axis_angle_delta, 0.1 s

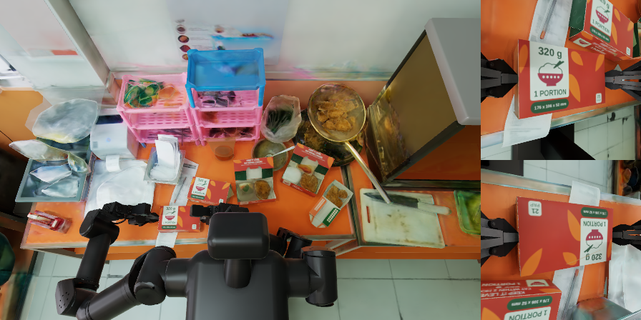R 259 157 34, 6 54 -84, 100 0 7, 0. L 257 370 37, 3 -58 -81, -100 0 -3, 0. Camera -33 -9 1300, 42 0 -91, 1 -100 0

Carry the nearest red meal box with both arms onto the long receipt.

right position: -0.3 0.4 0.2; rotation: 0.76 -0.19 0.62 0.9
left position: -0.1 -0.4 -0.1; rotation: -0.69 -0.26 -0.67 0.8
